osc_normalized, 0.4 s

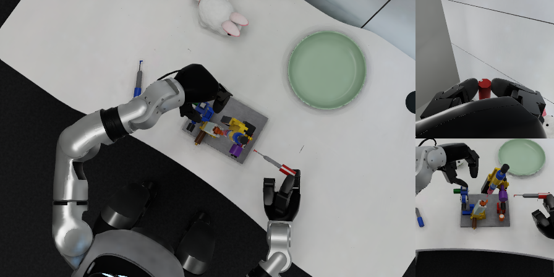R 344 -182 156, 68 34 65, 70 -5 -71, 16, tips -9 63 132, -10 88 130, -47 33 64. L 365 46 220, -34 -37 -86, 82 -56 -9, 29, tips 6 62 125, 8 100 132, 44 39 55. Camera 242 -26 1392, 6 4 -100, 50 -87 0

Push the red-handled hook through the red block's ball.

[0.023, 0.048, -0.078, 0.014, -0.002, 0.000, 1.00, 0.000, 0.000, 0.000, 0.000, 0.000, 0.000, 0.000, 0.000, 0.000, 0.000, 0.000, 0.000, 0.000, 0.000, 0.000, 0.26, 0.000, 0.000, 0.000, 0.000, 0.000, 0.000, 0.000, 0.000, 0.000]
